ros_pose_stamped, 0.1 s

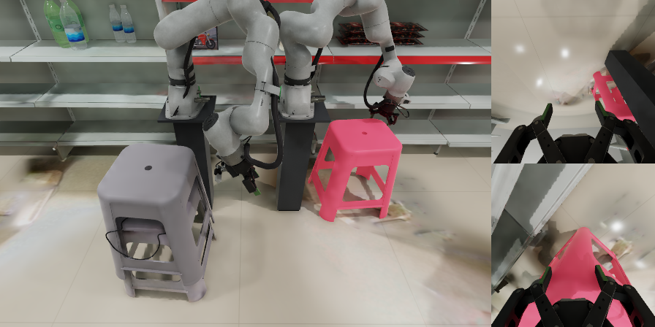R 158 -773 446, 20 8 -98, -65 -73 -19, 86. L -438 -75 534, 1 -48 -88, 100 4 -1, 86. Camera -1276 -33 1349, 77 0 -64, 0 -100 0
right_pose: {position: {x: 0.1582, y: -0.7728, z: 0.4461}, orientation: {x: -0.928, y: 0.357, z: -0.079, w: 0.073}}
right_gripper: {position: 0.0856}
left_pose: {position: {x: -0.4381, y: -0.0752, z: 0.5336}, orientation: {x: 0.673, y: 0.698, z: -0.173, w: 0.175}}
left_gripper: {position: 0.0856}

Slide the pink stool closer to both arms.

right_pose: {position: {x: 0.1081, y: -0.7861, z: 0.4372}, orientation: {x: -0.920, y: 0.384, z: -0.052, w: 0.063}}
left_pose: {position: {x: -0.4379, y: -0.0752, z: 0.5336}, orientation: {x: 0.673, y: 0.697, z: -0.173, w: 0.175}}
